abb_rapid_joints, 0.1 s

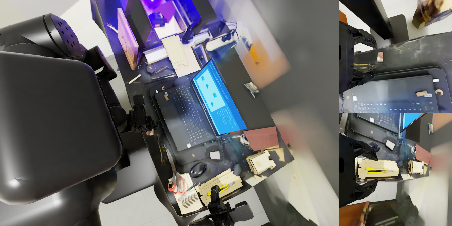R joints 12 -23 -11 -121 -11 77 17, 365 -364 114, 45 6 -89, 12 -99 0, 70. L joints -6 33 -81 -121 112 -72 74, 129 67 54, -1 -8 -100, 99 -16 0, 64. Camera 200 -84 944, 8 22 -97, 94 -35 0
T_ROB_R: MoveAbsJ [12.5,-22.8,-11.2,-121.0,-11.0,77.5,17.3], vmax, fine, tool0;
T_ROB_R: g_MoveTo 69.6;
T_ROB_L: MoveAbsJ [-5.5,33.0,-81.0,-121.3,112.3,-72.1,73.6], vmax, fine, tool0;
T_ROB_L: g_MoveTo 64.3;

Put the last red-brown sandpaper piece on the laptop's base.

T_ROB_R: g_MoveTo 69.7;
T_ROB_L: MoveAbsJ [-5.3,33.0,-81.0,-121.2,112.1,-72.3,73.8], vmax, fine, tool0;
T_ROB_L: g_MoveTo 65.0;
